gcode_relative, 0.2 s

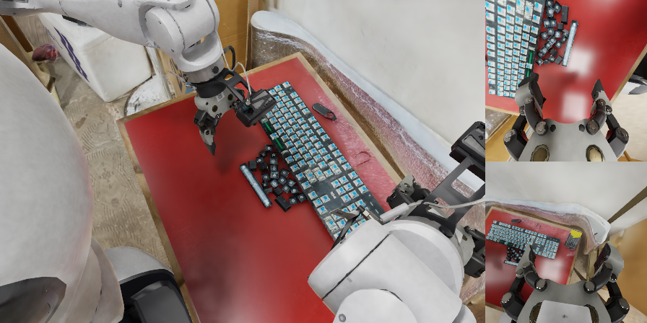R 485 -229 287, 82 12 -56, 15 -99 2, 121. L 365 126 108, 10 -41 -91, -97 -23 0, 93. Camera 166 -239 713, 27 43 -86, 85 -53 0

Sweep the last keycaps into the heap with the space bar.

T2 G91 G1 X-5.7 Y24.5 Z8.3 A0.1 B0.1 C4.2 S120.6
